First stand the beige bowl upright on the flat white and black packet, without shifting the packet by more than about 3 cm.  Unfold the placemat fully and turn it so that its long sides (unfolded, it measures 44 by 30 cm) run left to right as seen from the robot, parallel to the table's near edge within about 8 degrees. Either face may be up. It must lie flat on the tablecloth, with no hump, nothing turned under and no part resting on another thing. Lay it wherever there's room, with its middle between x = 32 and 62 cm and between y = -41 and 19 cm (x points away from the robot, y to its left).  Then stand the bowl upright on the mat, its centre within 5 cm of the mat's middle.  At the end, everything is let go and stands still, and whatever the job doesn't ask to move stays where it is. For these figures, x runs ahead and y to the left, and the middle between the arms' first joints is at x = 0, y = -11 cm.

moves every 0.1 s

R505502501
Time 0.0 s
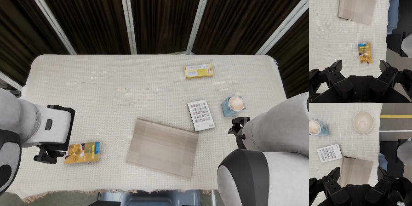C569 R556635267502600498497498400085e551547151 L432630275499600503494503400085e426548154

R510505502499499500500
R522514505497497500492
R530521508496497500492
R538533511495496500485
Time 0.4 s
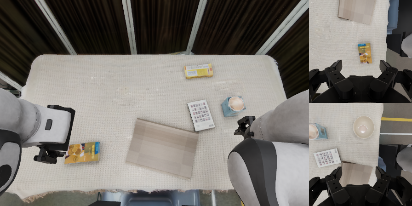C569 R566642268502600494501494400076e552544159 L432630275499600503494503400085e426548154

R540540511494494500491
R539549510494494500484
R537551511494495500492
R535550510494495500484
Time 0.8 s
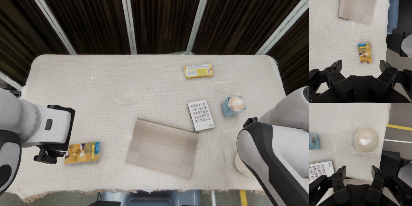C569 R580659271503599486508486401058e555540177 L432630275499600503494503400085e426548154

R535549510494494500492
R531541509496495500487
R526534508496496500495
R516519505498497500494
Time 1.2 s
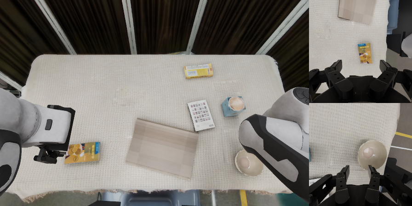C569 R593678275504598478516478404044e559542201 L432630275499600503494503400085e426548154

R510512504
R504504501
R502502500
hold
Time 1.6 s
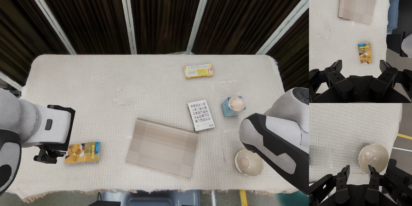C569 R595680275504598478516478404042e560543204 L432630275499600503494503400085e426548154

hold
R501505499499500500500
R501510498
R501522496
R502529495
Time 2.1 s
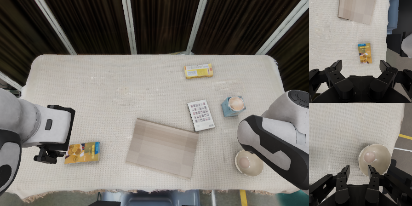C569 R595686274504597477516477404042e561544208 L432630275499600503494503400085e426548154

R502533493499500500490
R502532494499500500490
R501522497500500500490
R501514498
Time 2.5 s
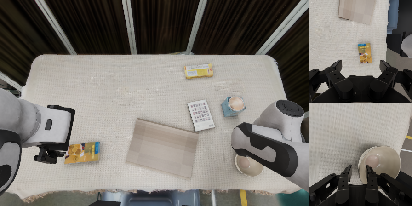C569 R596697272504597476516476404031e563547217 L432630275499600503494503400085e426548154

R500505498501500500478
R500503499500500500480
R500502500500500500473
R500500501500500500481
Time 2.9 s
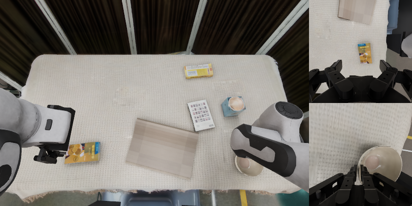C569 R596698271504597477516476404008e563547217 L432630275499600503494503400085e426548154

R500499501500500500490
R500499500500500500494
R500499500500500500494
R500499500500500500494
R500493500
R499487500
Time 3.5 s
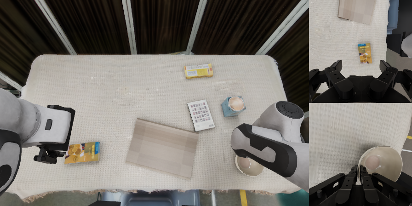C569 R596698272504597477516477404006e563547217 L432630275499600503494503400085e426548154

R497470502
R496459505500501500494
R492445510500503500494
R490440513499504500494
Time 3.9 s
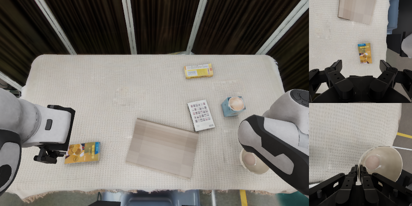C569 R594678275503597478514477404006e560542204 L432630275499600503494503400085e426548154

R482451522499503500494
R476464530500503500494
R467486543500504500494
R463495551499504501494
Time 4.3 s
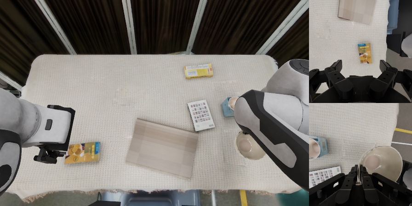C569 R582665289502598478509478403006e557542203 L432630275499600503494503400085e426548154

R461501556499503501494
R461501556499503500494
R463502552500504500494
R463504550499504500494
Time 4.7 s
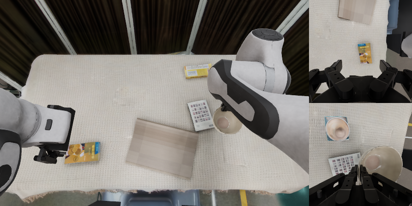C569 R565666312501597478505478403006e555548220 L432630275499600503494503400085e426548154

R471520542499503500494
R477533535499503500494
R485543523500503500494
R490543518501503500494
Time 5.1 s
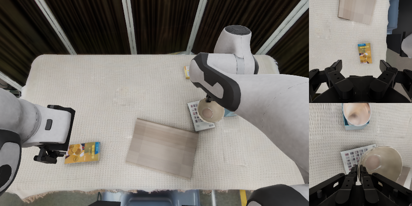C569 R556680324500597477501477403006e552557235 L432630275499600503494503400085e426548154

R493528511
R495517507
R498504504
R500501502
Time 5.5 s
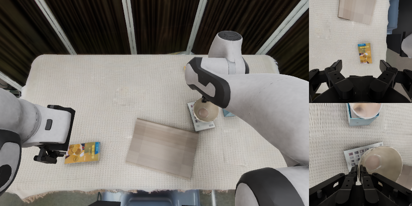C569 R554686327500597477500477403006e552561239 L432630275499600503494503400085e426548154

hold
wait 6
R500506500
R501512500
R501518500
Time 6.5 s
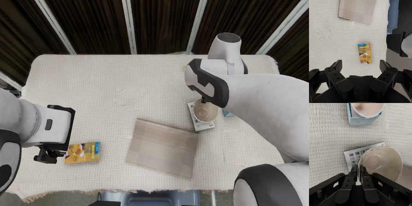C569 R554690327500597477500477403006e552562241 L432630275499600503494503400085e426548154

R501520501
R500515501
R499511500
R499505500500500500514
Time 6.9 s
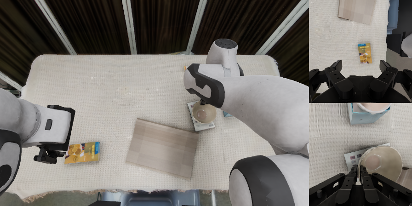C569 R555695327500597477499477403006e552565244 L432630275499600503494503400085e426548154

R499503500
R499501500500500500524
R499500500500500500516
R500499500500500500508
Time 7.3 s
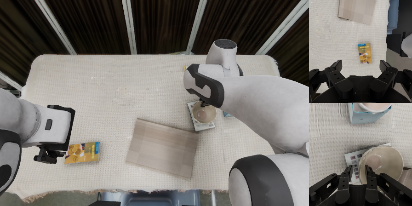C569 R555696327500597477499477403030e552565244 L432630275499600503494503400085e426548154

hold
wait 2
R500494501 L506503501
R500488502 L511505503
R501475504500500500511 L526513506500502500500
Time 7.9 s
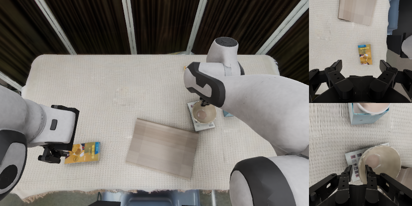C569 R555693328500597478499478403031e552564242 L436631275499600503494503400085e426548156

R503466505500500500511 L536519509
R513463498499506500510 L550528512499503500500
R523465490499511500500 L555531514499504500500
R534467481500515500500 L558534516499503499500
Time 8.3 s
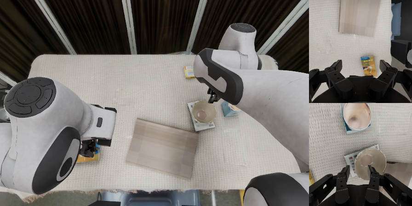C569 R559679327498597477491477403042e554559237 L453641279499600502489502401085e427544166

R538465476500517500500 L557533516500503499500
R533468476500514500500 L556534515500504500500
R528473482500512501500 L557534514499504500500
R516486489500508500500 L556535515499503500500
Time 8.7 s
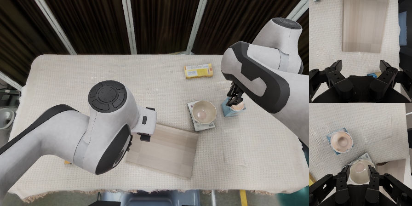C569 R575665318492597478468477408042e557551226 L480657285500600501483501402085e434540189

R511492493500505500500 L554536516500503500500
R503497497 L551540514500503500500
L549544513499503500500
L540540512499503500500
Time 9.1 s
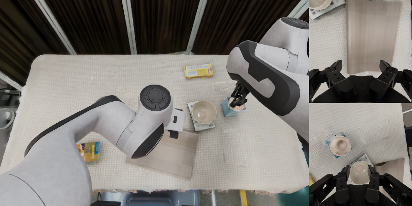C569 R576663316492597479466477409042e558550224 L501674290500600500478500403085e441544212

L533535511500503500500
L520521507
L513512504
L504504503
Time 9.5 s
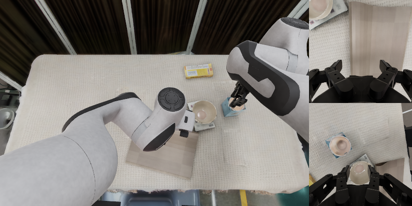C569 R576663316492597479466477409042e558550224 L509683292500600500476500403085e445549224

L501501502
hold
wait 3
L501505500
L501510500
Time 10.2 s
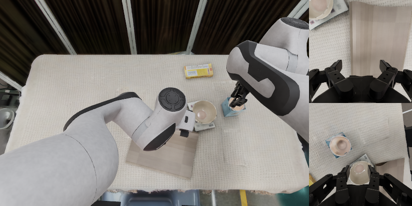C569 R576663316492597479466477409042e558550224 L509684292500600500476500403085e446550225

L503522500
L503530500
L504534500
L503532501
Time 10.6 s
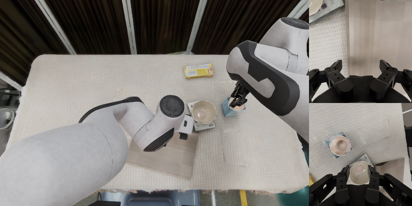C569 R576663316492597479466477409042e558550224 L510696292500600500476500403085e449555233

L501528502
L501528502
L501521501
L501514501
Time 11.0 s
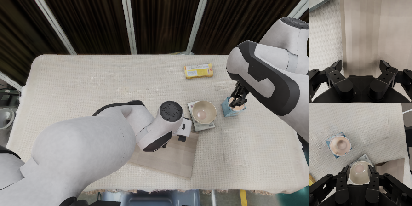C569 R576663316492597479466477409042e558550224 L510707292500600500476500403085e452560239

L500503502
hold
hold
hold
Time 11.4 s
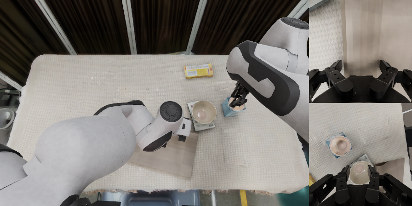C569 R576663316492597479466477409042e558550224 L510707292500600500476500403085e453561239

hold
L500501500500501500492
L500503501500501500492
L501500503499501500476
L502497506500501500483
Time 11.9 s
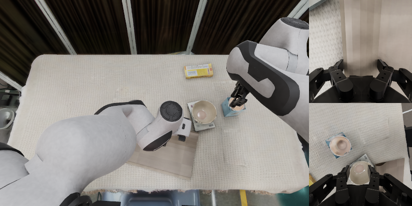C569 R576663316492597479466477409042e558550224 L510707293500600500475500403069e453561239

L502494506500500500468
L502495504500500500478
L501496504499500500466
L501497505499500500472
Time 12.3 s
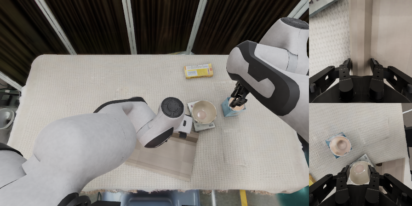C569 R576663316492597479466477409042e558550224 L511705295500600500475500403039e452561240

L501499504499500500465
L502500504500500500474
L502501503499500500476
L502501503500500500486
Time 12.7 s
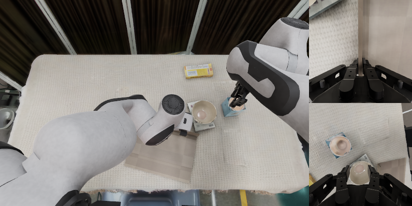C569 R576663316492597479466477409042e558550224 L511705297500600500475500403007e452561240

L501495500500500500493
L500489498500500500494
L499472495500500500494
L498460492
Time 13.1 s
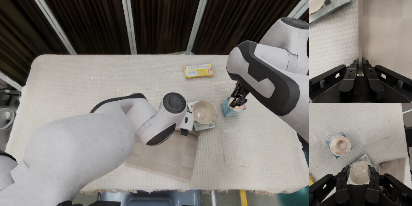C569 R576663316492597479466477409042e558550224 L512698296499600500475500403006e451558236

L496446490
L496441489
L497439489
L497440489
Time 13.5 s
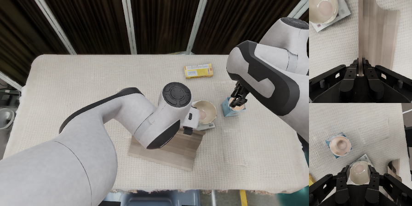C569 R576663316492597479466477409042e558550224 L511674293499600501475500403006e444547219

L497441489499490499494
L496441490499479499494
L489448497499476500494
L483457502499477501494
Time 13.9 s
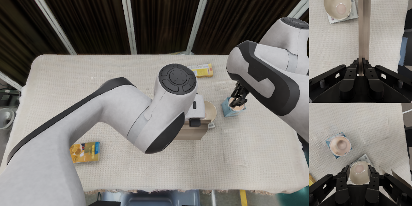C569 R576663316492597479466477409042e558550224 L508650290500600500504500400006e439542204

L467470513499477500494
L457477518500476500494
L449481522500476500494
L449484522500476500494
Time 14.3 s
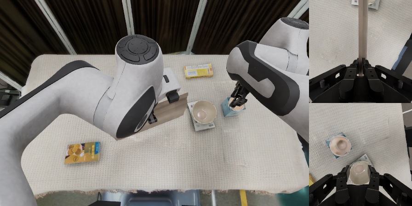C569 R576663316492597479466477409042e558550224 L489641299499600500540500408006e436541198

L449488524500475499494
L448491525500475500494
L447495524500476500494
L448497525500476500494
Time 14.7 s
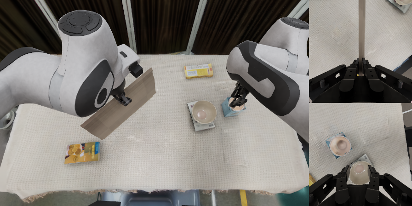C569 R576663316492597479466477409042e558550224 L466637309500600500572500430006e433540199

L447500526500476500494
L447500527499476500494
L448500526499476500494
L448499526500476500494
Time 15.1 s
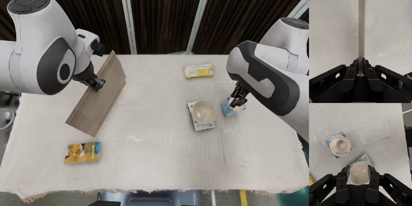C569 R576663316492597479466477409042e558550224 L443638320500600500592499462006e430541206

L448499526500476501494
L449499525500476501494
L459503522500480500494
L467507517500484500494
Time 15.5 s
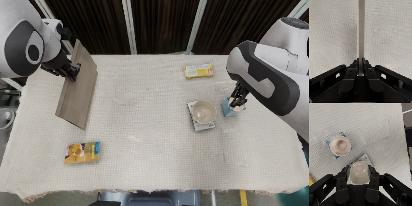C569 R576663316492597479466477409042e558550224 L422639330500600500600500494006e427543214

L481520510500492500494
L489529508
L496526504
L497517502
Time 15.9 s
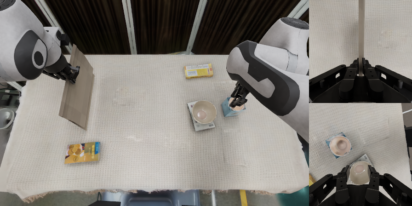C569 R576663316492597479466477409042e558550224 L418649332500600499600500499006e425545220

L498503501
hold
hold
hold
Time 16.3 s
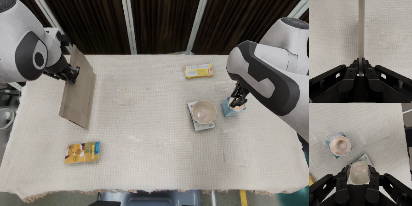C569 R576663316492597479466477409042e558550224 L418649332500600500600500499006e425545220

hold
hold
hold
hold
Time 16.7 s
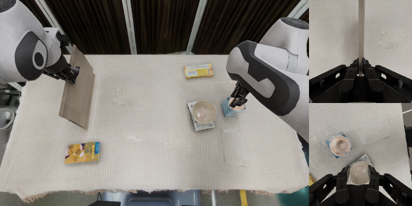C569 R576663316492597479466477409042e558550224 L418649332500600500600500499006e425545220

hold
hold
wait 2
L506503499
L512505499
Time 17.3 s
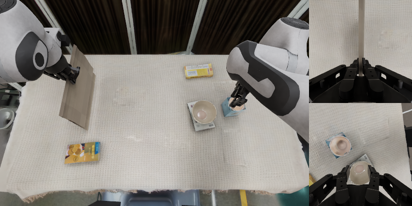C569 R576663316492597479466477409042e558550224 L418650332500600500600500498006e425545220

L529513499
L540518499
L550526499500499500494
L551528500
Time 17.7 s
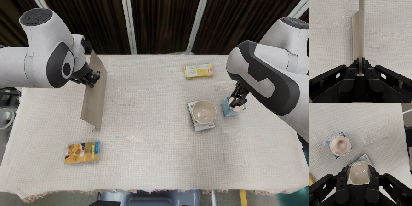C569 R576663316492597479466477409042e558550224 L436658331500600500600500499006e428546223

L549530500
L548529501
L538523501
L529518501500499500495
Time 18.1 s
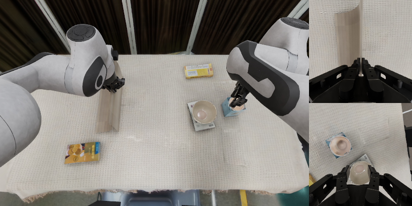C569 R576663316492597479466477409042e558550224 L455669331500600500600500499005e432549229

L508512502
L494510502
L475512502
L465515501
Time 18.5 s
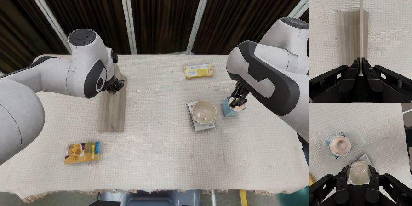C569 R576663316492597479466477409042e558550224 L450673331500600500600500500005e431550231

L461517501
L463517501
L475520501
L483523501
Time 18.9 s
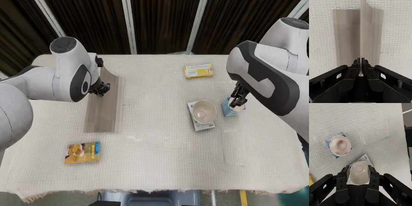C569 R576663316492597479466477409042e558550224 L436681331500600500600500500005e428552234

L505523501
L520520501
L533519501
L536522501
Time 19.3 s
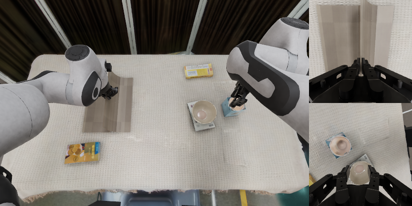C569 R576663316492597479466477409042e558550224 L445689331500600500600500499005e431555239

L535524501
L535524501
L534521501
L534521502
